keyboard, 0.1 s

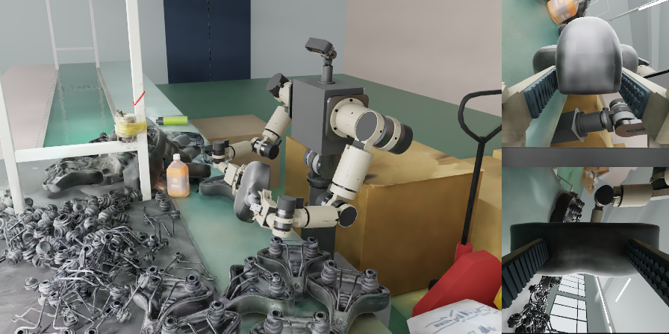R -14 730 1772, 44 -1 -90, 32 -93 17, 76. L 27 706 1560, -22 11 97, 33 -93 18, 58. Camera 884, 0 34 94, 100 0 0

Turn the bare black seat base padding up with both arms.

R> a1 f2 k1 q1 j3 x1 L> a1 f1 k1 e1 j3 x7
